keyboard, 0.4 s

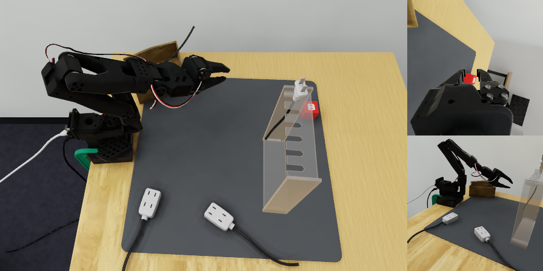R 39 476 383, 81 44 39, 36 -90 25, 15. Camera 578, 0 89 45, 100 0 0

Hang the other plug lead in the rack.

> a38 r6 w44 k30 q30 l3 x1
